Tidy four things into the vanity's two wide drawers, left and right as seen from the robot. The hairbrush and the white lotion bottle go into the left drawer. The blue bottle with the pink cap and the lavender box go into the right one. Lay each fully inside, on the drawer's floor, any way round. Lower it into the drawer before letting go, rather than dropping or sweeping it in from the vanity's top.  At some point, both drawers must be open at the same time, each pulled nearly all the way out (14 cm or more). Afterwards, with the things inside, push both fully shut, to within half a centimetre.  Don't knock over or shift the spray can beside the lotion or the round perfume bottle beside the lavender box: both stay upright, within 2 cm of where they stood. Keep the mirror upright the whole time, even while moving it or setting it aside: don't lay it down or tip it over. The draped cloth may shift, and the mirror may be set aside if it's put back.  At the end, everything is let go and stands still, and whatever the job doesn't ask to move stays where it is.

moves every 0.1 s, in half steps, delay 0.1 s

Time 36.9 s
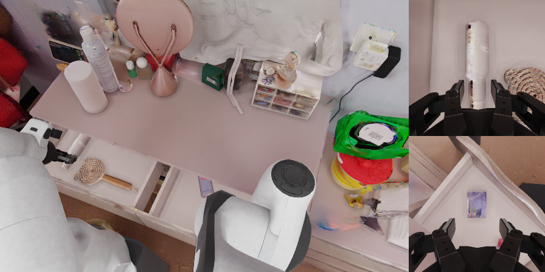C562 R538693287500600500407500464065e529548208 L388721351516594531593496465040e364598240

L501410494494500487500
L503410494494502487500
L503404496494502487500
L503418496495500493500
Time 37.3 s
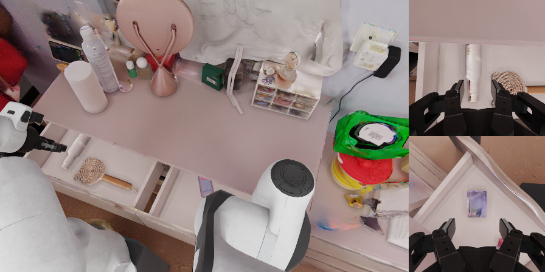C562 R538693288500600500407500464065e529548208 L388704350524593528593487465040e367585237

L501440496
L503474496
L502492498
hold
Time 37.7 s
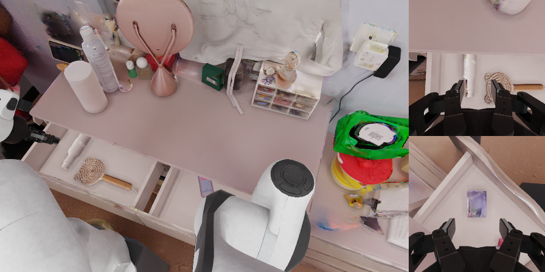C562 R538693288500600500407500464065e529548208 L388693350525593526592485465040e371578233

hold
hold
R484500487502506500500 L494500480
R469498473506510499500 L490500457499500504500
R441496448513518498500 L482498417500498508500
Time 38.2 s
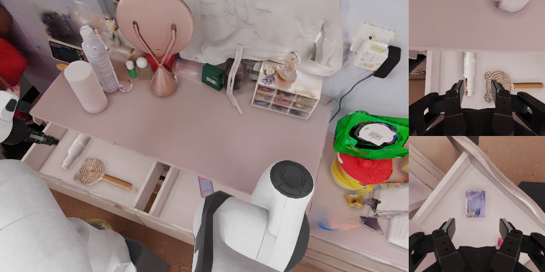C562 R535693286500600501405500468065e531548204 L387694346525593526592485465040e375576229

R428496431517524497500 L478494394500496510500
R421496423517526497500 L478494386500496510500
R424496430517526497500 L477494389500498510500
R437506445515524495500e515536411 L484510417500498510500
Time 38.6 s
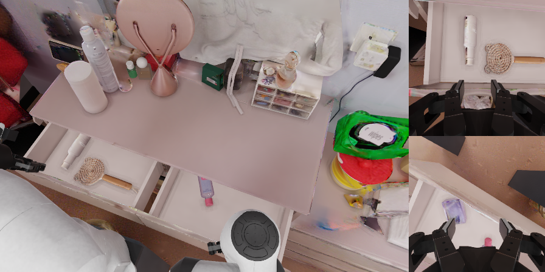C562 R518693271502599513401504486065e535551188 L381693323517595526594492467040e386569217

R444516454515526495500e504550415 L488528437498496510500
R468544475515524497500 L498556479498498508500
R482564490513522498500 L501570504500498508500
R502566511511520498500 L505550525
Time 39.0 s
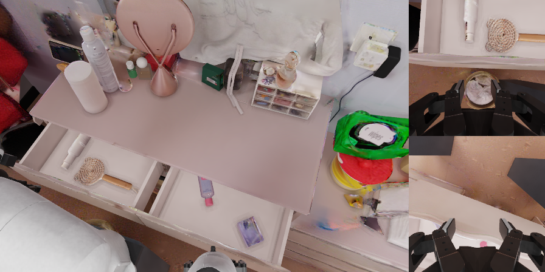C562 R511701264508597522400507505065e534562174 L380703315511596525595497469040e390569213

R499554518509514498500e460570484 L507522528
R500524518506506501500e479538492 L507500526
R506506520 L512500533
R510496531 L521502557502500498500
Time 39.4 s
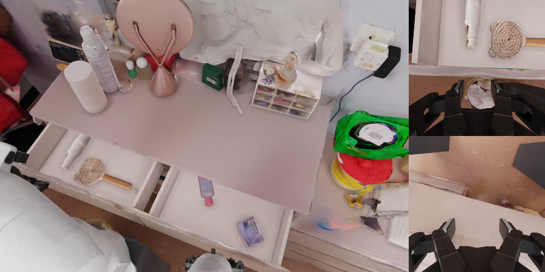C562 R512709268510596526401508511065e527573173 L382705321510596526595498469040e382577217

R512496541502500500500 L528502577506500499500
R520498563509500498500 L533502590507500497500
R527498579513500494500 L533502590504498499500
R531500590515498495500 L533502590504498499500
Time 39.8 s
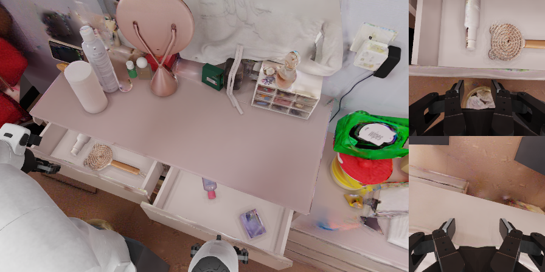C562 R515709276511595528401508512065e523575176 L387706335511595529595498469040e375584222

R531500590515500495500 L533502590506500499500
R530500587515500495500 L527502572
R530500585515498495500 L520502553e477540532
R523498568509498498500 L510500531e488524518
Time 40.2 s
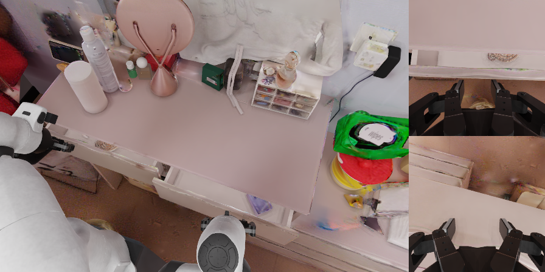C562 R522709294515591538401511513065e516586181 L394706352513594532595498469040e367593232

R518498554e481532523 L506498524
R508496534e489518516 L504498519
R503496525 L506498522
R500496518 L506498524
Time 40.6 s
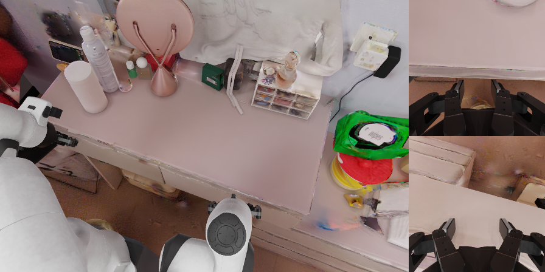C562 R526709304516590540402512513065e512592185 L395706355512594531595498469040e365596235

R500496518 L506498522
R502494521 L503498515
R502494523 L502498513
R500494520 L502498511
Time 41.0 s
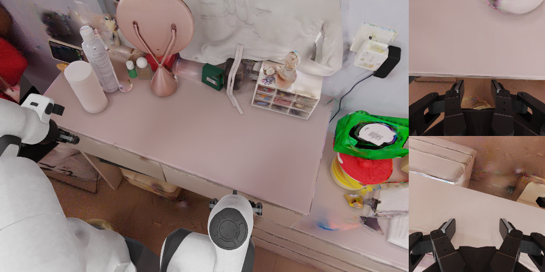C562 R527710306516591539402512513065e511593187 L396706357512594531595498469040e364597237

R499492518 L502498511
R497490518 L502498511
R495488517 L502498511
R495488517 L502498511
R495488517 L502498511
R495488517 L502498511
R495488517 L502498511
R489486504 L496496497
R484484489 L491494484
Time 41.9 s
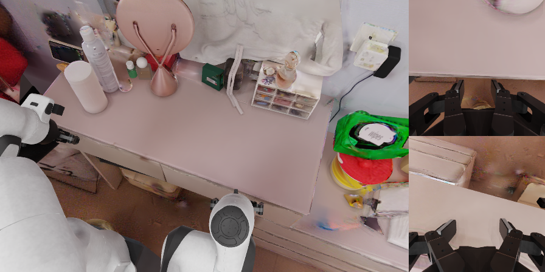C562 R528710306516591538402512513065e511593187 L396706357512594531595498469040e365596236

R475472462 L480480455
R474466436 L477470432
R481464439 L481466439
R486466458 L488470459
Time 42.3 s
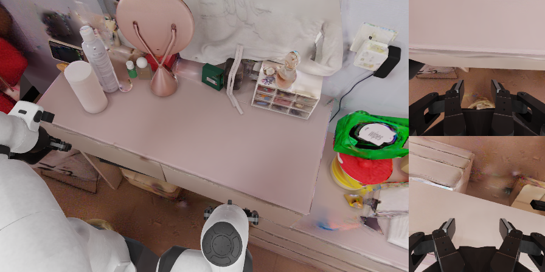C562 R522705296515590540401511512065e515587181 L391701346512594532595498469040e370590228

R496482487 L498486487
R498492500 L500496498
R501496504
R500496502
